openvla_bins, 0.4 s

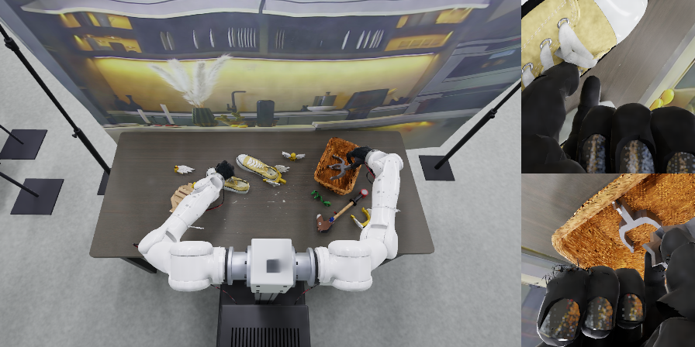R 430 -41 1379, -44 57 70, -3 76 -64, 8, tips 15 -149 196, 10 -158 188, 2 -128 109, 15 -127 98, 24 -125 89. L -183 5 1464, -9 33 94, 33 -88 34, 10, tips -6 151 185, -1 160 180, -18 123 105, -6 123 92, 0 126 80. Camera 1347, 2 -47 -88

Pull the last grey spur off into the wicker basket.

126 145 160 129 128 128 0 128 128 128 128 128 128 128 128 128 128 128 128 128 128 128 128 128 128 128 128 128 28 128 128 128 128 128 128 128 128 128 128 128 128 128 128 128
